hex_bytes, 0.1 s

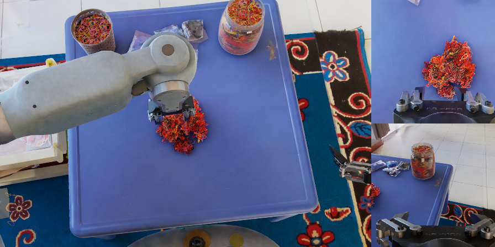R 338 804 222, -30 58 76, 93 1 36, 104. L -30 886 281, 0 100 -1, 99 0 15, 53. Camera 994, 0 96 30, 100 0 0

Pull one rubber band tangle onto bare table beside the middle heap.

8008008008008008000008D186E8538188137747F7
